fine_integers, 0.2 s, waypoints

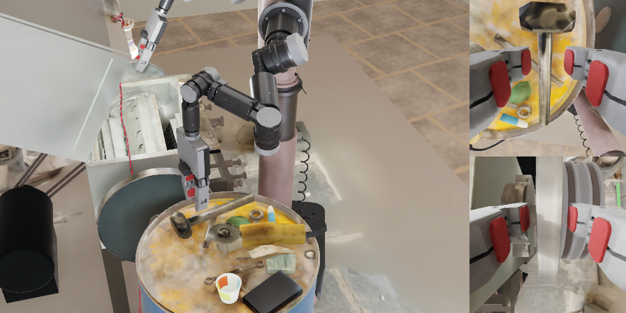R 662 -285 87, 44 17 -88, 35 -93 0, 62. L 238 606 99, 0 -1 -100, 58 -81 0, 55. Base. Head 14 58. Camera -57 1996 1378, 9 -79 -61, -99 -12 0
66205,-28501,8693,-29121,-5327,-7347,6245,23825,60568,9938,29876,9539,-56,5503,0,0,0,2459,10115

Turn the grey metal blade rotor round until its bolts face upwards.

65698,-28584,8649,-29102,-5309,-7378,6216,23817,60571,9938,29884,9515,-56,5481,0,0,-2,2440,10138
